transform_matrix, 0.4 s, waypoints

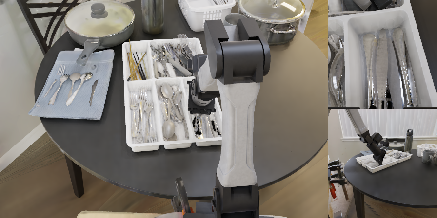R 412 55 22, 62 3 -79, 0 -100 -4, 8. Camera -354 125 819, 70 3 -71, 5 -100 0
matrix: 0.787 0.004 0.616 0.412 -0.019 -0.999 0.031 0.055 0.616 -0.036 -0.787 0.022; gripper: 0.008

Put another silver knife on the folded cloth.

matrix: 0.783 0.013 0.621 0.413 -0.012 -0.999 0.036 0.054 0.621 -0.036 -0.783 0.072; gripper: 0.000
